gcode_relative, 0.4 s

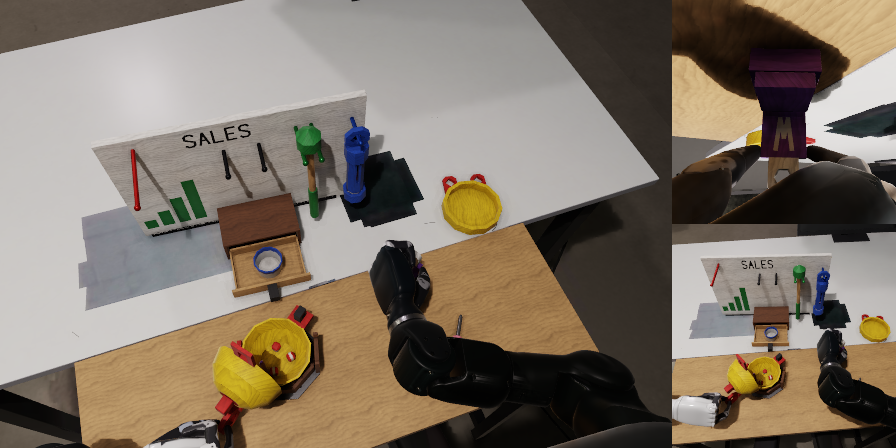R 492 -148 55, 44 -57 -69, 80 60 2, 33, tips -31 82 170, -32 137 177, -32 98 117, -52 101 114, -69 103 109. L 319 189 54, 61 -59 -54, -69 -72 1, 7, tips -7 95 171, -7 128 182, 6 98 122, 25 101 123, 44 103 122. Camera 141 72 862, 48 -13 -87, -25 -97 0

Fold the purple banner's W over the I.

T1 G91 G1 X1.2 Y-0.2 Z2.1 A0.0 B-0.1 C0.0 S21.2
T2 G91 G1 X0.0 Y0.0 Z0.0 A0.0 B0.0 C0.0 S0.0
